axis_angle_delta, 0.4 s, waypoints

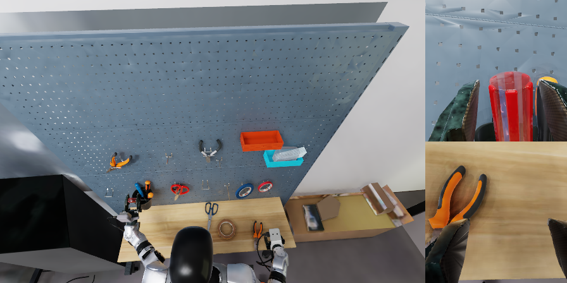R 198 -364 95, 72 -8 -69, 6 -98 18, 64. L 337 333 303, 88 1 48, -3 -100 6, 45. Camera -47 -51 1145, 66 -1 -75, -2 -100 -1

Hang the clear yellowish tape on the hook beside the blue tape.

right position: 1.1 7.0 -2.0; rotation: 0.37 0.86 0.35 9.7; gripper: 5.4
left position: -1.0 0.0 -0.2; rotation: -0.45 -0.81 0.37 0.3; gripper: 4.6
